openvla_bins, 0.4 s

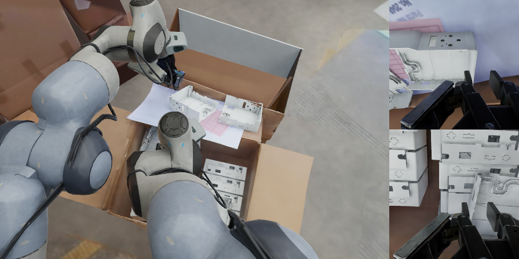R -60 95 975, -4 32 95, -99 -16 2, 30. L -81 -162 1030, 17 53 83, -80 -42 42, 31. Camera 1148, 0 -42 -91

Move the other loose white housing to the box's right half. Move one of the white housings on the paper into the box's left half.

122 123 130 125 136 142 86 128 128 128 128 128 128 90
